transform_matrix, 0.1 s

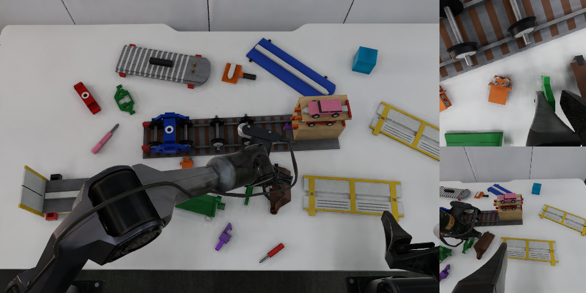R 113 -308 289, 84 3 -55, 2 -100 -2, 99. L 272 -75 46, 25 -8 -96, -29 -96 0, 24. Camera 11 5 845, 38 0 -92, -2 -100 -1
right matrix: 0.546 0.020 0.838 0.113 -0.007 -1.000 0.028 -0.308 0.838 -0.021 -0.545 0.289; gripper: 0.099
left matrix: 0.924 -0.286 0.252 0.272 -0.275 -0.958 -0.079 -0.075 0.264 0.004 -0.964 0.046; gripper: 0.024

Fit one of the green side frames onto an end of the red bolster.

right matrix: 0.545 0.020 0.838 0.113 -0.007 -1.000 0.028 -0.308 0.838 -0.021 -0.545 0.289
left matrix: 0.929 -0.270 0.254 0.275 -0.258 -0.963 -0.078 -0.076 0.266 0.007 -0.964 0.038; gripper: 0.023
